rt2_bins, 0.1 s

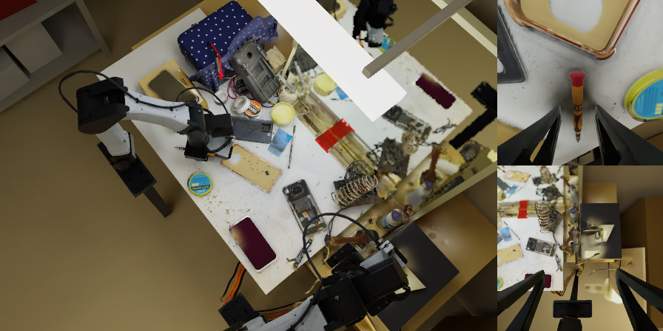R 276 -351 315, 48 0 -88, 2 -100 1, 98. L 202 198 16, -1 1 -100, -75 -66 0, 50. Camera 22 -255 1338, 19 24 -95, 79 -62 0

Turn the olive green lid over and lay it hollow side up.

0 128 128 128 128 128 128 0 129 128 135 125 123 128 19
